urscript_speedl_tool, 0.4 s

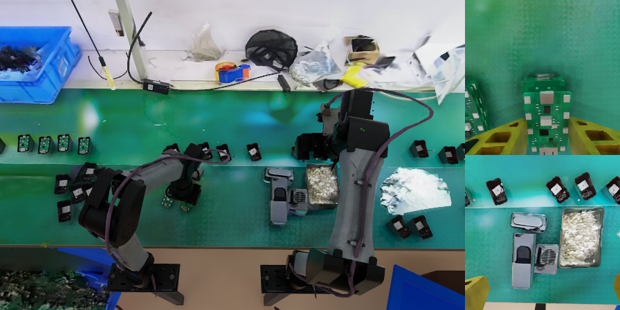R 241 606 407, -2 89 46, 100 2 1, 94. L -146 884 384, -1 100 -2, 96 1 -28, 30. Camera 918, 1 84 54, 100 -1 0

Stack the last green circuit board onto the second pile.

speedl(in_tool([0.000, 0.000, 0.000, 0.00, 0.00, 0.00]), a=5) # right
rq_move(0) # right
speedl(in_tool([0.000, 0.001, 0.004, 0.00, 0.00, 0.00]), a=5) # left
rq_move(190) # left
